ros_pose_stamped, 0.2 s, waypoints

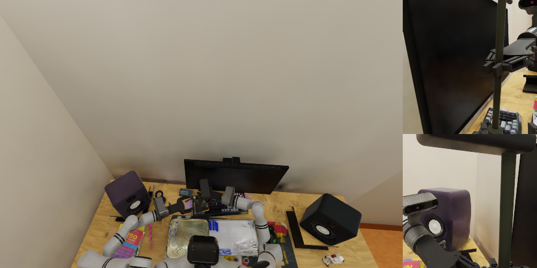R 389 25 315, 32 92 -23, 95 -32 7, 13. L 352 82 240, 46 -86 -22, -89 -45 -8, 62. Camera -59 15 1289, 68 1 -73, 4 -100 2
right_pose: {position: {x: 0.3889, y: 0.0253, z: 0.3151}, orientation: {x: -0.623, y: -0.475, z: -0.519, w: 0.342}}
right_gripper: {position: 0.0128}
left_pose: {position: {x: 0.3519, y: 0.0819, z: 0.2395}, orientation: {x: 0.653, y: -0.430, z: 0.549, w: 0.296}}
left_gripper: {position: 0.0620}

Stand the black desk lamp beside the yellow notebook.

right_pose: {position: {x: 0.3890, y: 0.0255, z: 0.3157}, orientation: {x: -0.623, y: -0.475, z: -0.519, w: 0.342}}
right_gripper: {position: 0.0000}
left_pose: {position: {x: 0.3732, y: 0.0477, z: 0.2395}, orientation: {x: 0.653, y: -0.432, z: 0.548, w: 0.296}}
